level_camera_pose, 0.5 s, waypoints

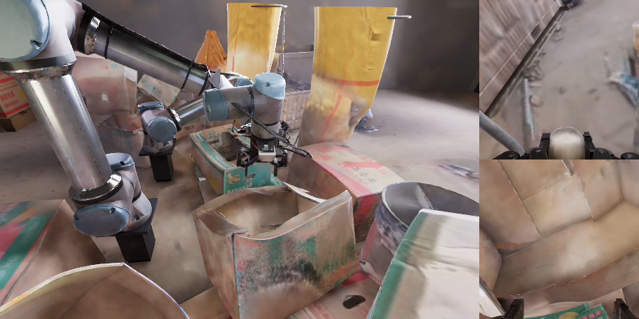R 67 442 619, -1 98 20, -100 -1 0, 88. L 315 756 1466, 42 62 66, 60 36 -71, 34. Camera 803, 0 53 85, 100 0 0
R517611405499598520400499500088 L579689617542562566560536429034

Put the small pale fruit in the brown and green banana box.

L574659596537577551565517426024
